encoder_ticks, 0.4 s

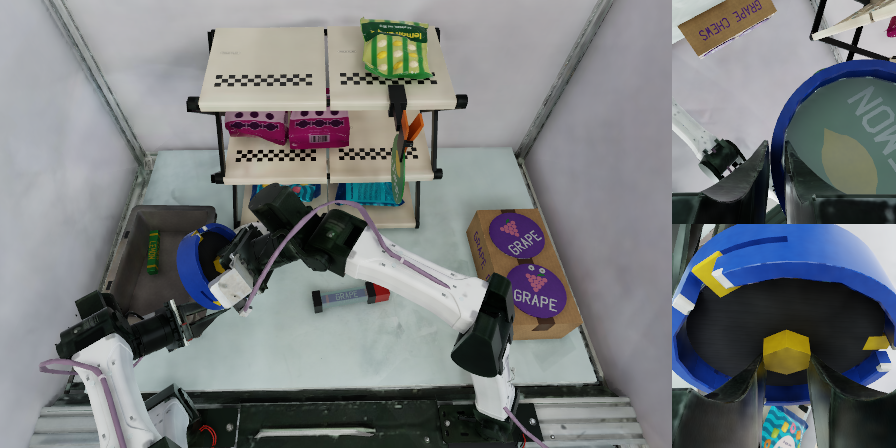R joints 60 113 115 -40 -29 -80, 231 200 282, -7 85 -52, 46 49 74, 30. L joints 34 49 39 -79 67 -61, 168 216 224, 55 -74 -39, 81 34 48, 9. Camera -129 18 925, 56 -2 -83, -2 -100 1
2730,3334,3361,1594,1722,1137,30,2438,2600,2493,1154,2816,1352,9

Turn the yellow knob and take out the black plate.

2737,3328,3365,1578,1743,1140,0,2436,2600,2493,1155,2816,1353,0
